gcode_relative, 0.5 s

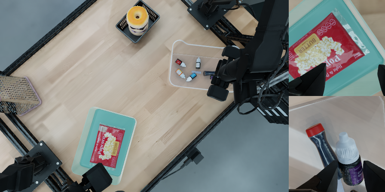R -224 -265 60, 3 -1 -100, -43 90 -3, 20. L -171 294 173, -7 -5 -100, 11 99 -6, 41. Camera -127 25 699, 6 -6 -100, -68 -73 1

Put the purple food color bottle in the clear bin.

T1 G91 G1 X0.9 Y-0.4 Z-9.3 A0.3 B0.2 C-0.2 S0.0
T2 G91 G1 X0.0 Y0.0 Z0.0 A0.0 B0.0 C0.0 S41.7
